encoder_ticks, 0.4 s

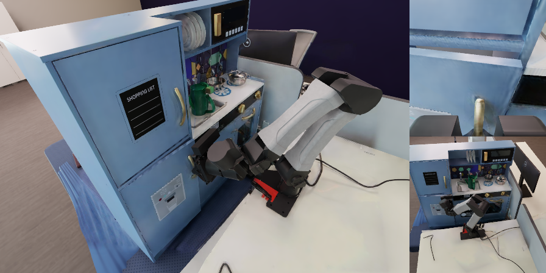R joints 53 69 22 15 44 23, 260 172 79, 93 8 -37, 9 -100 0, 8. Camera -58 464 599, 51 -56 -65, -77 -64 -6
2654,2828,2301,2223,2549,2305,8

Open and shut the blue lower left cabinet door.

2593,2860,2290,2322,2491,2235,0
